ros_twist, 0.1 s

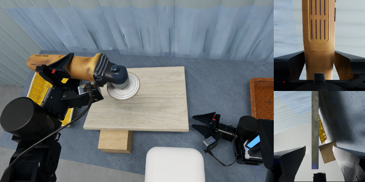R 379 -104 96, 38 92 -13, -31 0 -95, 57. L 403 222 503, 99 -16 -7, 7 -1 100, 49. Camera 139 -18 881, 43 18 -88, 6 -98 -17

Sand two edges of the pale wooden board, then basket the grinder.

right_twist: {linear: {x: 0.000, y: 0.000, z: 0.000}, angular: {x: 0.00, y: 0.00, z: 0.00}}
right_gripper: {position: 0.056}
left_twist: {linear: {x: 0.006, y: 0.001, z: -0.006}, angular: {x: 0.00, y: 0.00, z: 0.00}}
left_gripper: {position: 0.006}
